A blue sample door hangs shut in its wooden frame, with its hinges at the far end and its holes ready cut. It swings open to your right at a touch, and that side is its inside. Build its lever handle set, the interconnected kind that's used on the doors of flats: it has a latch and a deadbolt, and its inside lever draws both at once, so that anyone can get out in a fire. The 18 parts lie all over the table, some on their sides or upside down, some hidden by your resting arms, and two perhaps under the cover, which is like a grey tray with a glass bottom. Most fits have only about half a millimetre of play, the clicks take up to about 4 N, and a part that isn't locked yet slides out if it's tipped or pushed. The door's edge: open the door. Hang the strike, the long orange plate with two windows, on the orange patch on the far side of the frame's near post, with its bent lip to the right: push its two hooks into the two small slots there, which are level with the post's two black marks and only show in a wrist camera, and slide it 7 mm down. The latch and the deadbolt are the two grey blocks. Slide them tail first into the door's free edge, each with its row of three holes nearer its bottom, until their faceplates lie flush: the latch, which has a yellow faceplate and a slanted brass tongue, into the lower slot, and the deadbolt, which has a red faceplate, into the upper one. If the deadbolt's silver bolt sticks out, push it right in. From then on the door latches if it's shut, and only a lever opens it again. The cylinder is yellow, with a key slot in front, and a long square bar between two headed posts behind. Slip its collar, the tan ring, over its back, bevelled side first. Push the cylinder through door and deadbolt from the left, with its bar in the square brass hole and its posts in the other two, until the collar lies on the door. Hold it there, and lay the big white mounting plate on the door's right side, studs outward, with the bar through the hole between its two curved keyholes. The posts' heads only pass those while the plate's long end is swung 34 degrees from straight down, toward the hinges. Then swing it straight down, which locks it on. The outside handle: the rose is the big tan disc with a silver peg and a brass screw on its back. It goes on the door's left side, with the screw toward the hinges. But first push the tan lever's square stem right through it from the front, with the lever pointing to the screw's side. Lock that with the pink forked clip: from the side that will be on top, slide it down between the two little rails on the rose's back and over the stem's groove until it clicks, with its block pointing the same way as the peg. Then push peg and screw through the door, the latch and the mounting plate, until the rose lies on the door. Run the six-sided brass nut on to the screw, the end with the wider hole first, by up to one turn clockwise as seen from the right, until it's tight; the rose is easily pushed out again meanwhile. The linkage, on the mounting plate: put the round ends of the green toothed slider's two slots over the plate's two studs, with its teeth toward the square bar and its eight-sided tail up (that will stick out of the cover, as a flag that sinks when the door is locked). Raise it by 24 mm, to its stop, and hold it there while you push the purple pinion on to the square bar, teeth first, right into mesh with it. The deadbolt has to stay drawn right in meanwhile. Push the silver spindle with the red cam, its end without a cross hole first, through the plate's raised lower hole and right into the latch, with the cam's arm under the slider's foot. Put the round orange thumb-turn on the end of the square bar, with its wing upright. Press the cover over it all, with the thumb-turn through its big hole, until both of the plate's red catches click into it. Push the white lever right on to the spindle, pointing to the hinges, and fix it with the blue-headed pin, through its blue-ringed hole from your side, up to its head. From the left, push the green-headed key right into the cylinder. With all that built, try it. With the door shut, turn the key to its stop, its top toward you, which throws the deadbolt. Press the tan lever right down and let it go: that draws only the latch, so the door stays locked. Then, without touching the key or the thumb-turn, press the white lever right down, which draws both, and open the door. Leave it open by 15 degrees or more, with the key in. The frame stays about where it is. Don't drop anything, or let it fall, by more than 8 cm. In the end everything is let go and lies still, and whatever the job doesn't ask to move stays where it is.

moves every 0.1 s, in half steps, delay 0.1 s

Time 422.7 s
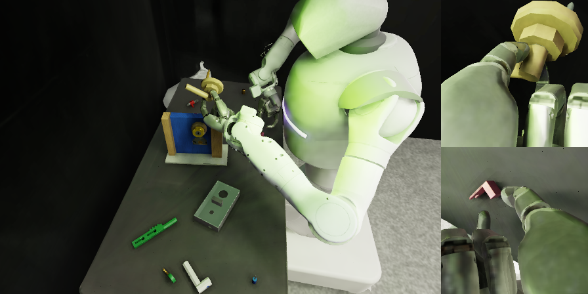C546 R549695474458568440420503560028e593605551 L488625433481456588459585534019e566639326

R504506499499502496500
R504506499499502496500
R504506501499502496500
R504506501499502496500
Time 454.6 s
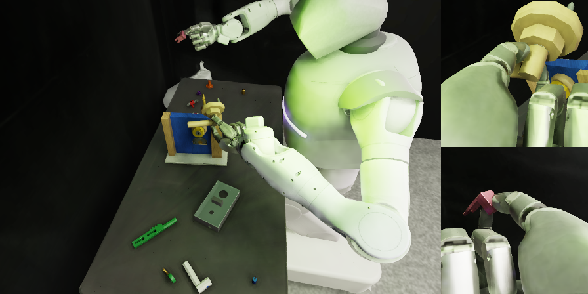C546 R463601500446477419570435472008e583582548 L492634411449467580503592540018e580627311

L501500504
L500502506
L500502508
L500500508
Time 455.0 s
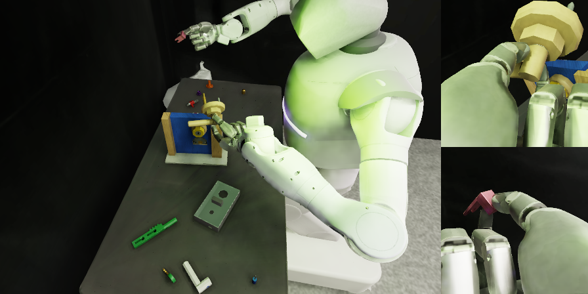C546 R463601500446477419570435472008e583582548 L492634412449467580503592540018e579629312

L500502506
L500502506
L500500506
L500500506
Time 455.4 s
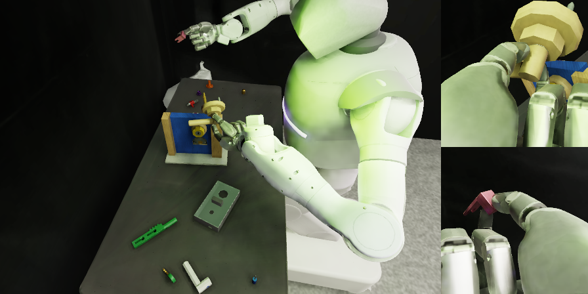C546 R463601500446477419570435472008e583582548 L493635414449467580503592540018e579630313

L502502507
L502502509
L500502508
L500500506
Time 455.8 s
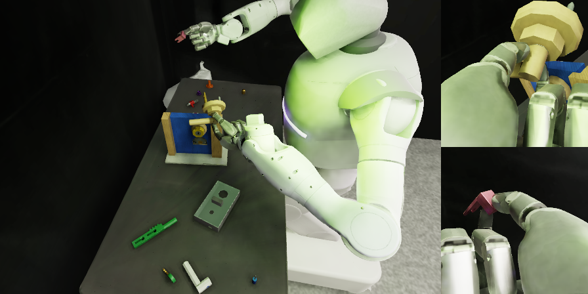C546 R463601500446477419570435472008e583582548 L493635415449467580503592540018e578631313

hold
hold
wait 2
R499488502
R499476502
